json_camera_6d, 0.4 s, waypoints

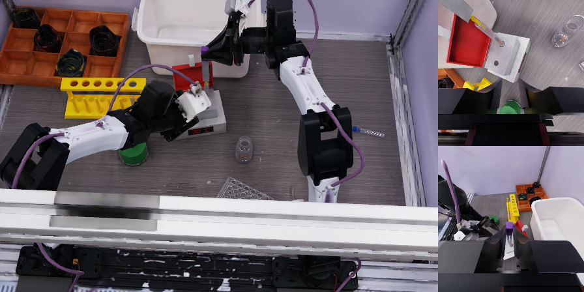R -29 -224 1285, -99 -5 14, 12 -82 56, 14. L -99 -69 1393, 52 -19 83, 49 87 -11, 39. Camera 1284, 0 -50 -87
{"right": {"position": [-0.029, -0.224, 1.285], "rotation": [-0.086, -0.569, -0.818, 0.123, -0.820, 0.558], "gripper": 0.014}, "left": {"position": [-0.099, -0.069, 1.393], "rotation": [0.701, -0.461, -0.544, 0.487, 0.867, -0.107], "gripper": 0.039}}

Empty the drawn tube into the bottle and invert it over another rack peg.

{"right": {"position": [-0.026, -0.232, 1.264], "rotation": [-0.077, -0.539, -0.839, 0.123, -0.840, 0.529], "gripper": 0.012}, "left": {"position": [-0.099, -0.069, 1.393], "rotation": [0.701, -0.460, -0.544, 0.487, 0.867, -0.107], "gripper": 0.040}}
